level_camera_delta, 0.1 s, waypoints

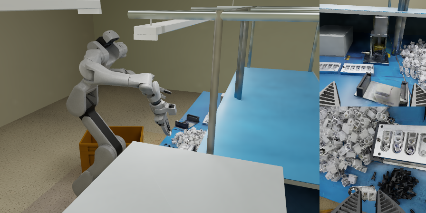R 51 720 1528, 29 90 32, -19 38 -90, 23. L 57 649 2027, 87 36 -33, -34 -2 -94, 119. Camera 848, 0 34 94, 100 0 0

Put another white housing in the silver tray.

R501488478484470491493
